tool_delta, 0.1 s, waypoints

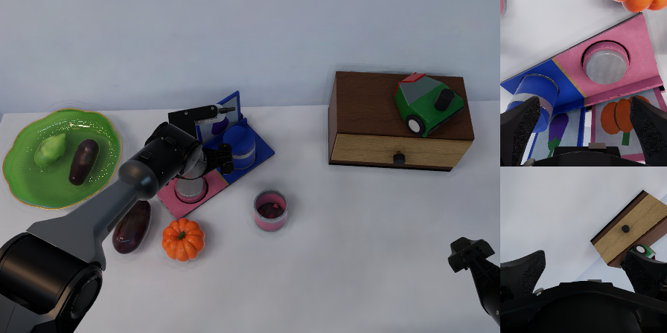R 325 660 193, 9 75 66, -64 -47 61, 98. L -116 756 427, 2 93 37, -99 8 -14, 93. Camera 855, -2 87 49, 100 2 0

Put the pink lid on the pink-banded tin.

R500500500500500500501 L513526541497493515499
